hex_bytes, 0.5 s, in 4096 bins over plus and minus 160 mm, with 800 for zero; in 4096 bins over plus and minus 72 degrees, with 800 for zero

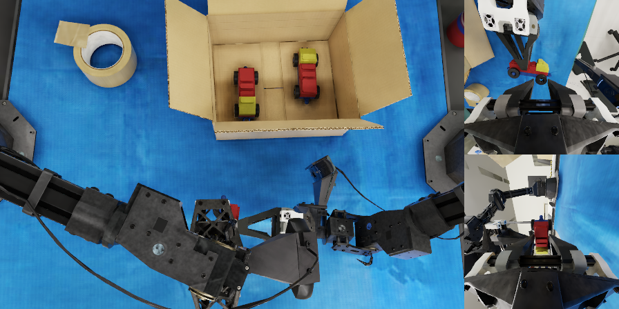R 23 651 29, -100 2 8, 2 100 1, 31. L -9 612 -16, 0 100 2, 5 2 -100, 27. Camera 789, 2 98 21, 100 -2 0

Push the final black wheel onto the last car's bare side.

8027F97FE804800805B1B8038058A0800800800B72
